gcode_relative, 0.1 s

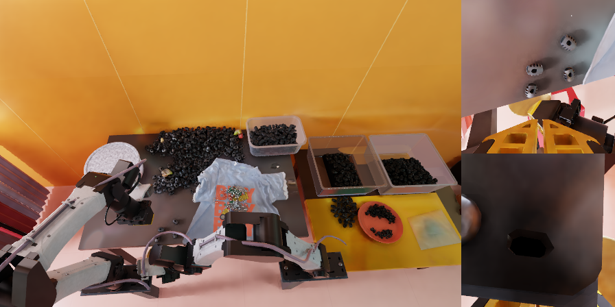R 32 198 -37, 1 64 -77, 98 16 14, 5. L 150 213 103, -7 -28 -96, -11 -95 29, 3. Camera -133 -35 885, 56 -4 -83, -6 -100 0

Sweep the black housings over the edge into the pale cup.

T1 G91 G1 X0.0 Y0.0 Z0.0 A0.0 B0.0 C0.0 S0.0
T2 G91 G1 X3.6 Y-2.1 Z-4.3 A-1.4 B0.1 C-0.1 S2.8
